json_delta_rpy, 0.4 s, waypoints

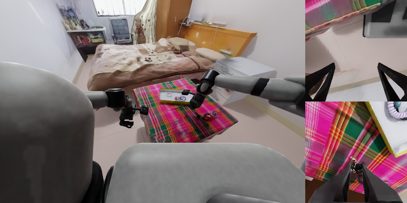R 448 -240 64, 0 1 -100, 75 -66 -1, 24. L 334 181 80, -4 -1 -100, -100 -1 4, 89. Base. Camera 68 57 535, 68 -1 -73, 0 -100 1

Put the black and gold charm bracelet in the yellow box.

{"right": {"position": {"x": 95.6, "y": -22.7, "z": -0.7}, "rotation": {"roll": -4.2, "pitch": -11.3, "yaw": 6.0}, "grip": 0.00}, "left": {"position": {"x": 0.1, "y": 0.0, "z": 0.2}}}
